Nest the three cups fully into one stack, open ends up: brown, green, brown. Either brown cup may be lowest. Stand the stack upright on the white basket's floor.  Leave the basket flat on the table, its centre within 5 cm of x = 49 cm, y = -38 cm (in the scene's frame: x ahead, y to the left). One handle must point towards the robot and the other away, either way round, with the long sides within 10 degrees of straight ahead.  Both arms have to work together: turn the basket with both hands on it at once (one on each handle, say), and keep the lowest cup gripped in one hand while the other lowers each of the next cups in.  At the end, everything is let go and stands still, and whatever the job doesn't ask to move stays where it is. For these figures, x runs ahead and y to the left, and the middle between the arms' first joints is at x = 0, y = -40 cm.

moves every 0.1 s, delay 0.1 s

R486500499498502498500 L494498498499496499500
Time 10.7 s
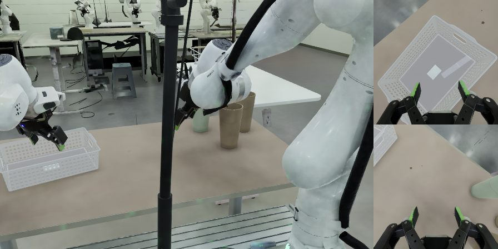C522 R494610515464584541556484582088e580504413 L391616483503587549596511474088e384504352

R473500497496505496500 L488496495499493498500
R451500497493508493460 L479495492498488496460
R443502498491510492460 L475496489498485495460
R435502497489511491460 L470496486498483494460
R434501497489511492471 L469494485498481493469
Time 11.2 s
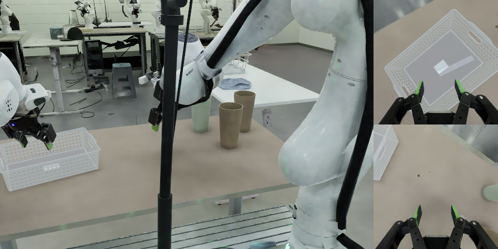C522 R474611512476591534564488576069e569506421 L382615479499589546600504494070e384504348

R434498498488512492481 L469491483498480493479
R434498497488512493491 L470490484499480493489
R433496497488512493500 L471491484500481493500
R432496496488512494500 L470493484501481493500
R436497496487512495500 L472498488501483494500
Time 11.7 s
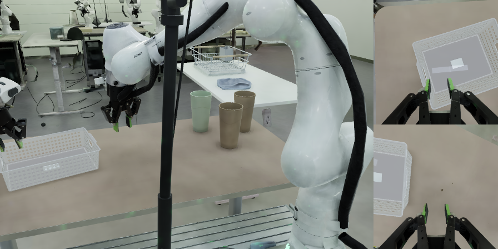C522 R440611509493598516578495563045e549517445 L365611471495590544595491530044e387505339

R444499498489510496500 L476502492501485495500
R465500500493506497500 L488503497501492497500
R477503499495505498500 L492503500501496498500
R481505499495505499500 L493505500501495498500
R486505500497503499500 L494504500501496498500
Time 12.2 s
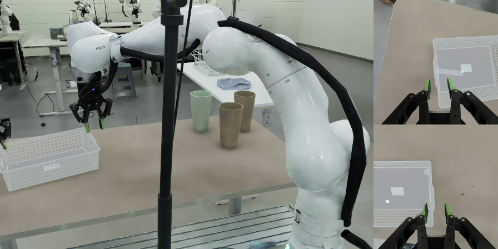C522 R420612507500600501586500552045e528537455 L357611468493590544587484547044e388506338

R493503501 L498501501
R501496500
R502496500
hold
hold
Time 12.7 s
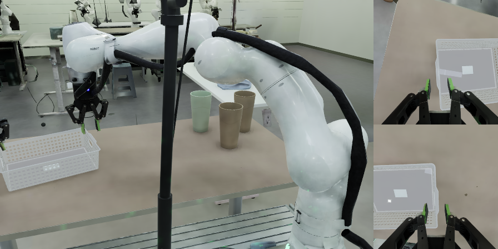C522 R417613507501600500587499550045e524543456 L355612468493589544585483549044e388506339

hold
hold
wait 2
R500505499 L499506502
R500511498 L499512505
R500519498 L498520509
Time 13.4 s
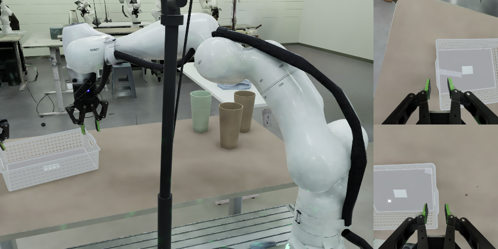C522 R417614507501600500587499550045e524543456 L355613468493589544585482549044e387505340

R500522499 L498523511
R500519500 L498519510
R500516501 L498515509
R500511501 L499510507
R500508501 L499508505
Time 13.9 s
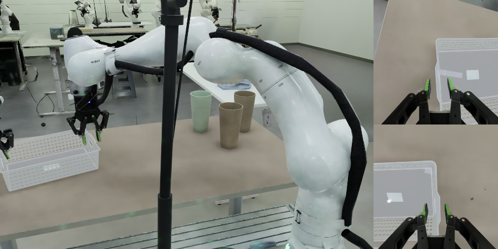C522 R417623506501600500587500550045e525543457 L355622473493589544585482549044e384504351

R500504501500500501460 L499504503500500501460
R500502501500500501460 L499502502500500500460
R500501500500500500460 L500501501500500500460
R500500499500500500470 L500502501500500500469
R500500499500500500480 L500501501500500500479
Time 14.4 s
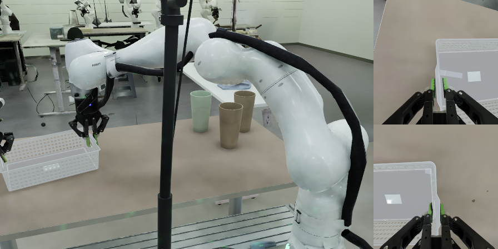C522 R417625507500600500587500550018e525543457 L354624473493589544585482549018e383504354

R499500499500500500486 L502501502500500500486
R499500499500500500486 L502501501500500500486
R499500499500500500486 L502501501500500500486
L502501501
L502501501
R504494496500503500490 L504495506500503500490
R509489493500506500490 L506489510500506500490
R521487487500513500490 L511487520500513500490
R527491481500518501490 L514490526500518499490
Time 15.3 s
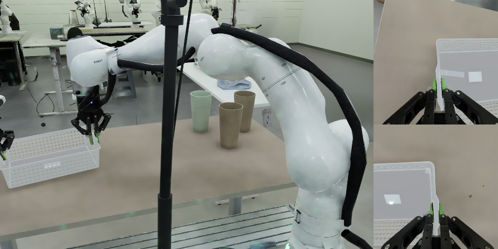C522 R420622505501600500590499544015e528539456 L355621476495589545589483543014e382504355

R531496477500522501490 L520495533500522499490
R531498476501523501490 L523496537500524499490
R528498475501523501490 L526496538500524499490
R526499474501523501490 L529497537500524498490
R522500474500524501490 L532498536499524498490
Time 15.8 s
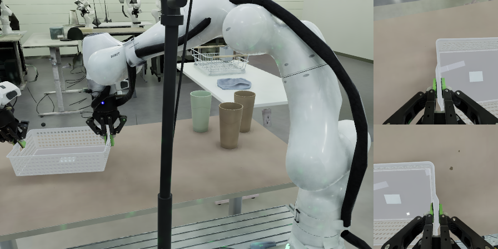C522 R437619494501600500600499504015e541522446 L365619493513589543599484504014e379505367

R519500475500524501490 L534498537499524498490
R516500477501523501490 L537498536500524499490
R515501478501523501490 L540498535500524498490
R512501479501523501490 L543499533499524498490
R509500480501523501490 L544498532499524498490
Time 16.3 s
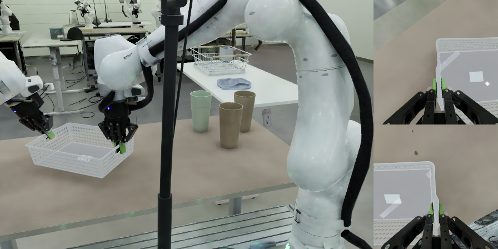C522 R447619481501600499592499461015e550513436 L382619511530590533591484461014e384510385

R506500482501523501490 L547498530499523498490
R505500483501523501490 L548498528499523498490
R502501486501523502490 L550499526499523499490
R500501488501523502490 L551499524499524499490
R498502491501523501490 L552501521499524499490
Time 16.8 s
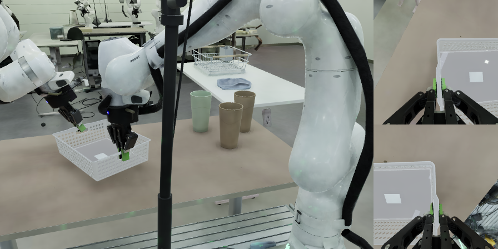C522 R452620471501600499566499425014e554510430 L406620526541590517565484426014e389520403

R497502493501523501490 L552501519498524499490
R496505497501520501490 L547504515498521499490
R497507500501517501490 L542506512498518500490
R497509502500511501490 L527507507499511499490
R496510504501507501490 L515507504499507500490
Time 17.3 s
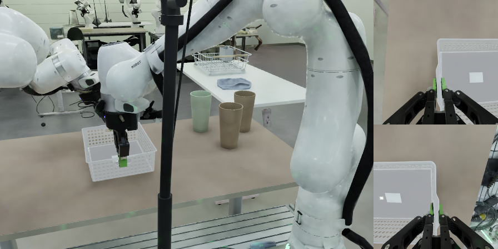C522 R451622466500600499534499406014e555509428 L430623535545589500533483407014e393534418

R498508504 L504504500
R499505503 L501502498
R500502503500499500524 L499502497499500500525
R500502503500499500524 L499502498499500500525
R500502503500499500524 L499502498499500500524
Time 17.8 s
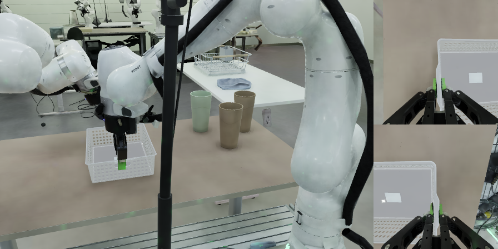C522 R451624467500600500530500404019e554510429 L433624536545589497529483406018e394537420

R500501501500500499514 L496500501500499500515
R500499500 L496499501500499500506
L498499500
hold
hold
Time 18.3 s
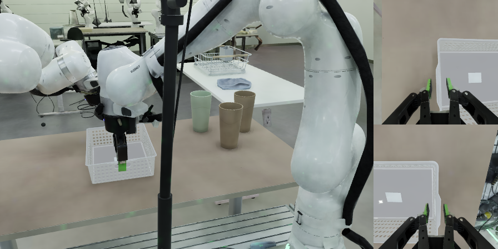C522 R451624467500600500530500405039e554510429 L433624536545589497529482406038e394537420

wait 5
R500488500 L495491500
R500476500 L491482500
R504470504500498500500 L490477500501500499500
R508474506499496501500 L494480500
R518482522499494501500 L508487500502500497500
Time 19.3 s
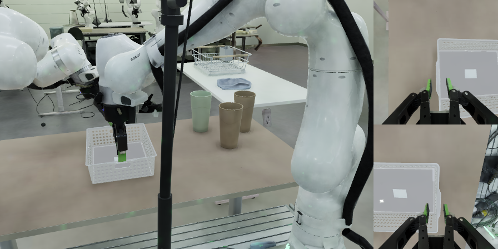C522 R451616468500600501532501405039e557508427 L429617535545589498530483406038e392535419

R527483534500492501500 L520489499503500495500
R536484544501490500494 L535491497505500492540
R538486545500489501494 L544494496506500491540
R538488547500489501500 L552497495507500490540
R539489549500489501500 L554498495507499489537
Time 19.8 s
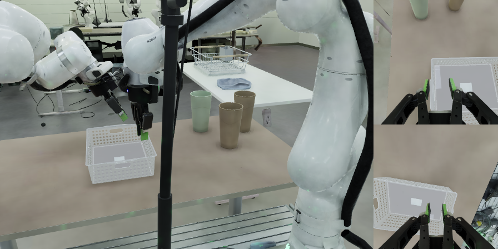C522 R467607489499600502547502412032e564506426 L445612534555583504527486405055e394531415

R538489547500488501500 L555499495507499488528
R537488547501488501500 L554499495507499488519
R537487548501489501500 L554499495507499489510
R538487547500489501500 L554499495507499489500
R538487548500488501500 L554498495507498489500
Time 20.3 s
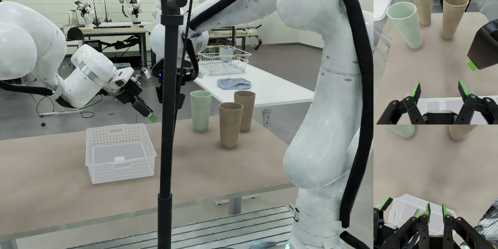C522 R487601515498600503564504423032e568506428 L474611531571569514526492404088e398529413

R536488549500488501500 L554499496506498488500
R535488549500489501500 L554499496506498488500
R535487548500489501500 L554499496506498488500
R536486549500488502500 L554498497506498488500
R535487549500488502500 L555498497506498488500
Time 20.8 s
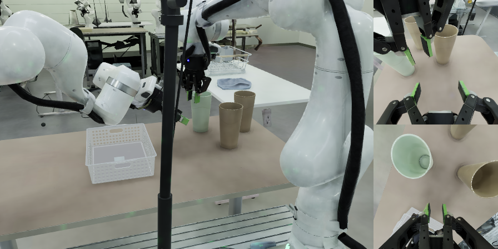C522 R507595541496600504579506438032e569508436 L502610527583552522528497404088e404533414

R533490547500489502500 L549498500505498489500
R530493544499490501500 L543499501505498490500
R521500532499493501500 L531499503504498493500
R514504523500495501500 L522501504502498494500
R504504509500497501500 L510501504501499497500
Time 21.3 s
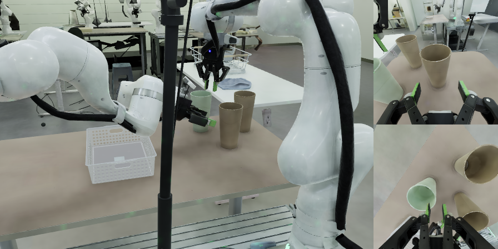C522 R523592562494600503588507452032e567512448 L524609526589536527529500404088e409541419

R500500503 L503500503
R498498499 L499500502
hold
hold
hold
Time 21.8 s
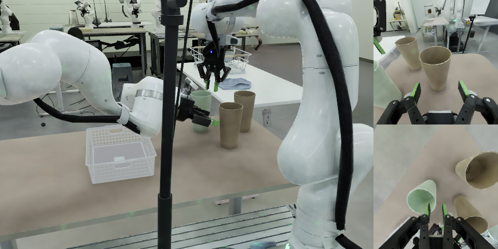C522 R524593564494600503588507454032e567513449 L526609526590534528530500405088e410543420

hold
hold
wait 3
R499504500 L506502504
R499508501 L512504507
R498513501 L522508510
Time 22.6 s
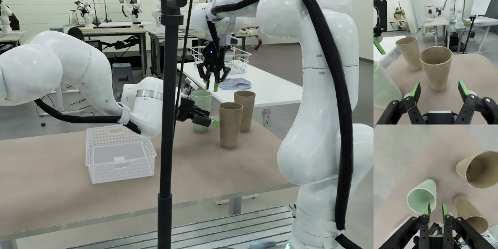C522 R523593563493600503588507454032e567513449 L527609527590534528530500405088e411545420

R498516502 L527510511
R498517502 L528510511
R498516502 L526510510
R499512502 L519506508
R499509501 L515504507
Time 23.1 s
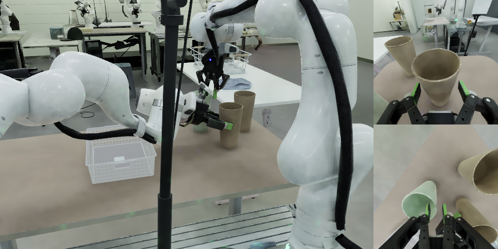C522 R523601564493600503588507454032e566513451 L539615531590534528530500405088e420557423

R499505501 L509502504
R499505501 L507502503
R499503501501500500468 L504501501500501500460
R499502501501500500468 L502500501500501500460
R499501500500500500471 L500501500500500501460
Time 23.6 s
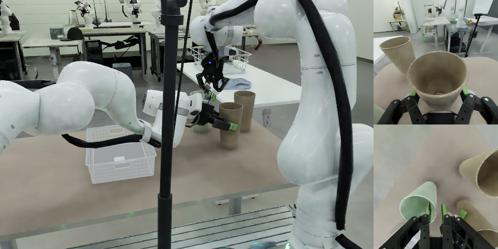C522 R523603564493600503588508454024e566514451 L543616533590534528530500405083e424563423

R500500500500500500482 L500501499500500501460
R500500500500500500492 L500501499500500501460
R500500500500500500495 L500501499499500501460
R500500500500500500495
R500500500500500500495
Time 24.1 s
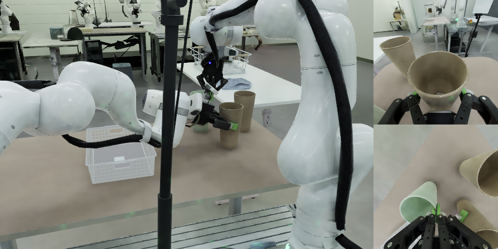C522 R522603564493600503588508454005e566514451 L543616533590534528530500405080e424563423

hold
hold
L493490497
L486479495
L467469490
L454466486
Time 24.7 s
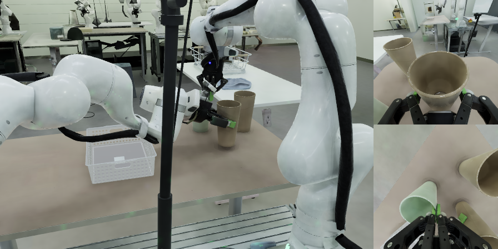C522 R522603564493600503588508454005e566513451 L539611532589535528530500405080e421556421

R497492497 L442473480
R494483494 L441474479
R484474485 L441477478
R477473478 L442478479
R470475471 L441480479
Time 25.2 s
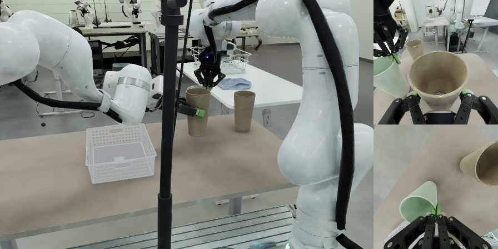C522 R518596560492600503588508454005e566512448 L510598523589535528530499405080e401530413

R470475469 L441481479
R470475468 L441484478
R469475468 L441484479
R468476469 L440489479
R468475469 L440493480
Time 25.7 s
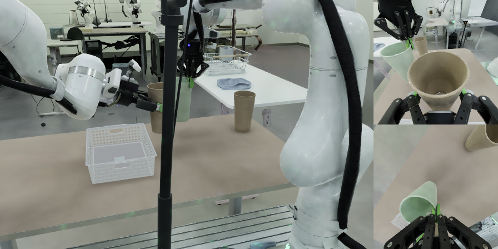C522 R501583544492600503588508454005e566509439 L478591513589535528530499405080e389515396

R469474470 L442502480
R469474470 L445508481
R469474470 L457522485
R469474470 L467530489
R469474470 L483539495501501499490
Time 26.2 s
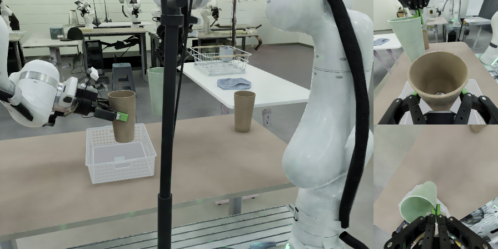C522 R483569527492600503588508454005e565508434 L449598503589535528530499405080e384510386

R468474471 L490542499
R467477470 L498533503
R466480470 L501522504
R465485469 L502504504
R464488469 L502499503
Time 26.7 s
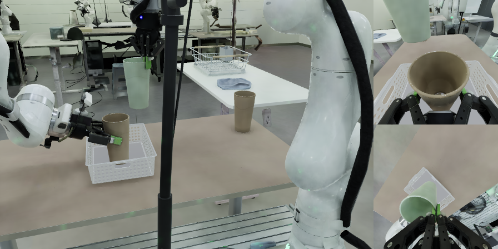C522 R466558510492600503589508454005e561508433 L445615501590534527530499404080e380514394

R467496471 L501498503
R471501475 L501498503
R480503483 L501498503
R485502489 L501498503
R493501496 L502498502
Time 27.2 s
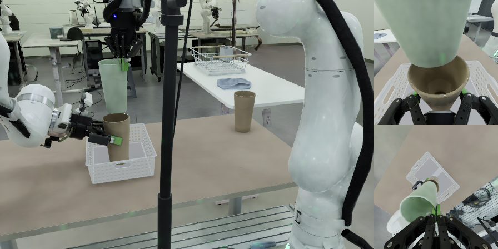C522 R451557496493600503589507454005e556510433 L445615502590534528530499405080e380514394

R498501501 L501499502
R500499503
R500499502
hold
hold
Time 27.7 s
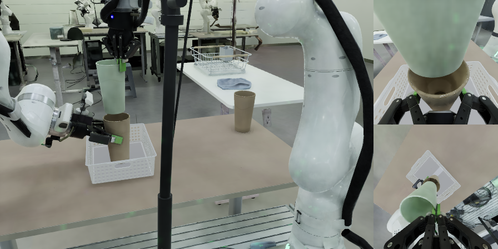C522 R450557496493600503588508454005e555510433 L446615502590534528530499405080e380514395

hold
hold
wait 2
R502510499
R503520497499500499495
R502533497
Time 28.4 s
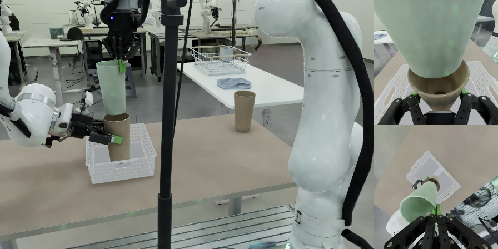C522 R450559496494600503588507454005e555510433 L445615502590534528530499405080e380514395

R500537498
R500543499
R501547499
R501545499
R501541499
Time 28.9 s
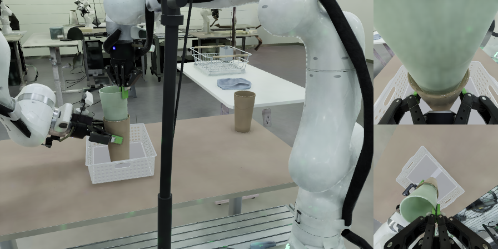C522 R450581495495600502588506454005e556510432 L445615502590534528530499405080e380514395

R501529499
R501520499
R500509499
R501504499
R501504499499500500527
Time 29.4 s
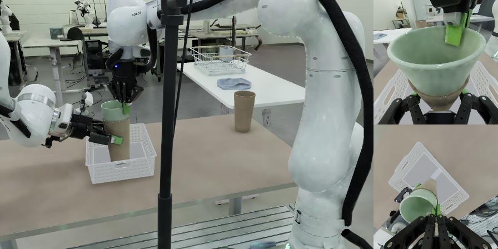C522 R450591495494600503588507454005e556510432 L445615502590534528530499405080e380514395

R501504499499500500527
R501503499499500500525
R500500500500500501515 L499502499
R500500500500500500505 L499502499
hold
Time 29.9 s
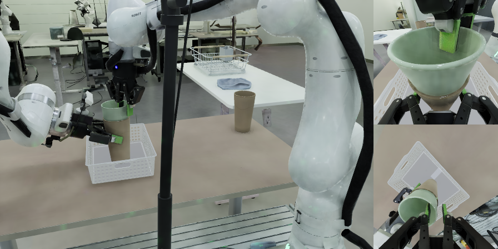C522 R450592495494600502588506454033e556510432 L446615502590534528530499405080e380514395

hold
hold
hold
R501488500
R501476499
R506472501
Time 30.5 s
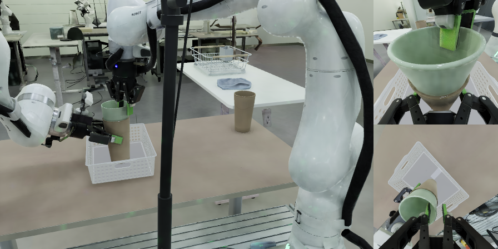C522 R450589495494600502588506454033e557509432 L445615502590534528530499405080e380514395

R511479503
R525490513
R536493520
R550498526
R554502528
